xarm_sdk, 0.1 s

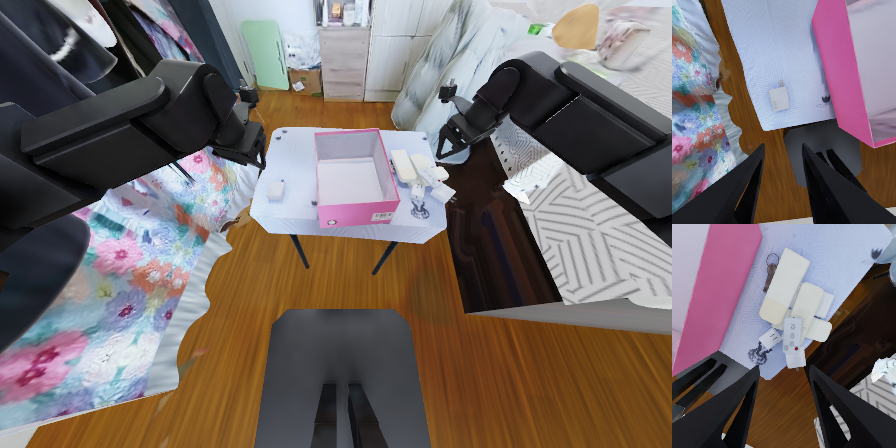R 610 -259 154, 16 10 -98, 54 -84 0, 56. L 549 209 171, 21 -6 -98, -26 -96 0, 42. Base. Camera 220 24 472, 49 0 -87, 0 -100 0
right.set_servo_cartesian([610.1, -258.9, 153.8, -179.9, -10.7, 32.5])
right.set_gripper_position(475)
left.set_servo_cartesian([548.6, 208.9, 171.3, -179.9, -12.7, -15.3])
left.set_gripper_position(356)
base.move(0.0, 0.0, 0.0)

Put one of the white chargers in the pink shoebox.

right.set_servo_cartesian([610.2, -259.0, 153.9, -179.9, -10.8, 32.5])
right.set_gripper_position(478)
left.set_servo_cartesian([548.8, 208.9, 171.4, -179.9, -12.8, -15.3])
left.set_gripper_position(358)
base.move(10.4, -0.8, 0.0)
